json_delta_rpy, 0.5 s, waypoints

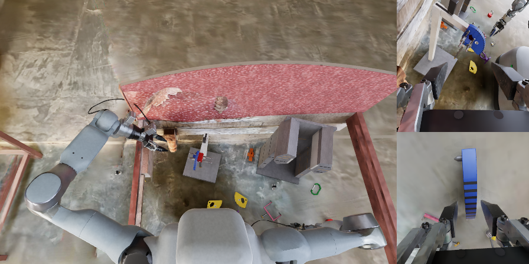R 69 -499 28, 8 24 -97, -94 33 0, 35. L 448 180 498, -13 -75 -64, -91 -17 39, 64. Camera 53 30 1549, 40 -1 -91, -1 -100 0

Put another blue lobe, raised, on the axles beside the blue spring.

{"right": {"position": {"x": 1.4, "y": 0.9, "z": -2.8}, "rotation": {"roll": 0.2, "pitch": -0.4, "yaw": 0.0}, "grip": 0.00}, "left": {"position": {"x": 0.0, "y": 0.2, "z": -0.1}, "rotation": {"roll": 0.0, "pitch": -0.1, "yaw": -0.1}, "grip": 0.64}}
